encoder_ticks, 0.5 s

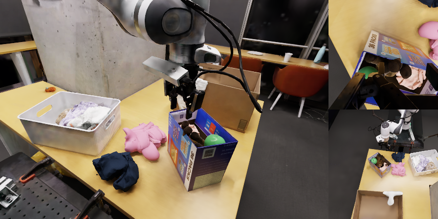R joints -15 23 -7 -101 4 127 -6, 622 -239 335, 5 -1 -100, 31 95 1, 65. Camera 186 -432 626, 74 43 -52, 53 -85 5
1873,2308,1973,900,2088,3490,1983,65

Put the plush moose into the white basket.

1859,2456,1959,1112,2102,3411,2050,66
